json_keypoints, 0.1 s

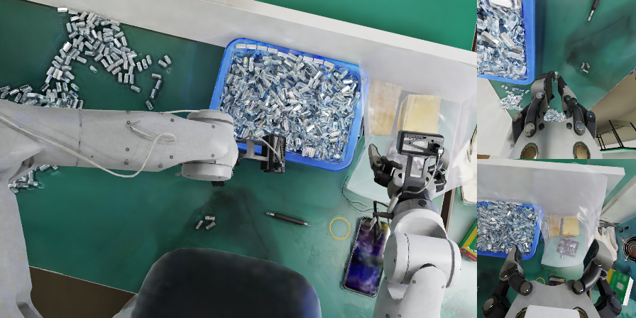R 464 -247 213, 83 11 -54, 13 -99 0, 121. L 366 71 129, 7 -6 -100, -98 -20 -5, 6. Camera 183 -5 1266, 18 4 -98, 24 -97 0
{"right": {"points": [364.6, -260.1, 278.6, 455.1, -177.3, 213.1, 473.7, -316.6, 213.4]}, "left": {"points": [358.1, 77.7, 248.3, 353.6, 67.9, 128.1, 378.9, 73.1, 129.5]}}

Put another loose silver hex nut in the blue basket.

{"left": {"points": [389.3, 67.2, 261.4, 390.6, 55.0, 141.6, 409.8, 60.2, 142.9]}}
